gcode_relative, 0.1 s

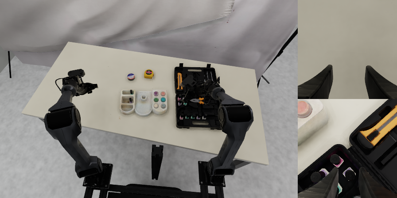R 429 -193 77, 38 34 -86, 70 -72 2, 25. L 415 386 136, 36 9 -93, 24 -97 0, 39. Camera -132 15 962, 51 1 -86, 0 -100 -2

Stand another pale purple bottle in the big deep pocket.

T1 G91 G1 X0.5 Y-0.4 Z-2.9 A-0.1 B0.4 C-0.1 S25.1
T2 G91 G1 X0.0 Y0.0 Z0.0 A0.0 B0.0 C0.0 S39.9
